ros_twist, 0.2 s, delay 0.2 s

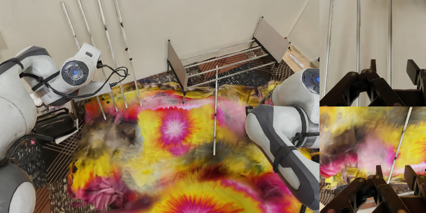R 415 -342 307, 30 -3 -95, 3 100 -2, 39. L 636 317 323, 69 23 -68, -34 94 -2, 50. Camera -2 -3 1009, 55 2 -84, 1 -100 -1

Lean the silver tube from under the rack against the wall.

right_twist: {linear: {x: 0.068, y: 0.026, z: -0.070}, angular: {x: 0.01, y: 0.24, z: -0.04}}
right_gripper: {position: 0.038}
left_twist: {linear: {x: -0.091, y: -0.009, z: 0.050}, angular: {x: -0.04, y: 0.11, z: -0.17}}
left_gripper: {position: 0.050}
